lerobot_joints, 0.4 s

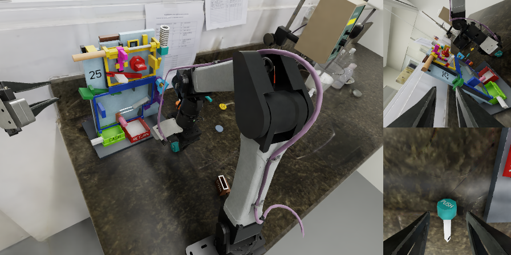R joints -3 109 67 -49 -6 -104, 326 -231 42, -1 11 -99, 98 18 1, 52. L joints 0 91 45 43 71 60, 367 71 267, 32 -95 -2, -53 -16 -83, 28. Camera -34 6 597, 54 -41 -74, -41 -89 20
{"right_j1.pos": -3.4, "right_j2.pos": 108.6, "right_j3.pos": 67.4, "right_j4.pos": -49.5, "right_j5.pos": -6.1, "right_j6.pos": -103.9, "right_grip.pos": 59, "left_j1.pos": -0.2, "left_j2.pos": 91.4, "left_j3.pos": 44.6, "left_j4.pos": 42.8, "left_j5.pos": 71.0, "left_j6.pos": 60.2, "left_grip.pos": 31}

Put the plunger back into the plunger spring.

{"right_j1.pos": -2.6, "right_j2.pos": 110.6, "right_j3.pos": 65.9, "right_j4.pos": -45.6, "right_j5.pos": -5.1, "right_j6.pos": -103.7, "right_grip.pos": 59, "left_j1.pos": -0.2, "left_j2.pos": 91.4, "left_j3.pos": 44.6, "left_j4.pos": 42.8, "left_j5.pos": 71.0, "left_j6.pos": 60.2, "left_grip.pos": 31}
